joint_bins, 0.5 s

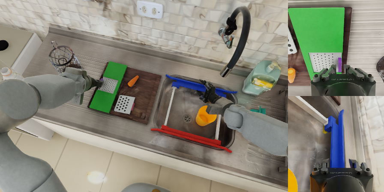R joints 34 71 -118 78 51 4 16, 709 -54 120, 69 49 -53, 60 0 80, 56. L joints 111 56 -16 -95 35 -5 -6, 568 447 154, 50 -1 -86, 1 100 0, 21. Camera 173 102 1025, 40 11 -91, 27 -96 0

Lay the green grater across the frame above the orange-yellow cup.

128 128 128 128 128 128 128 141 113 132 132 116 128 129 132 0
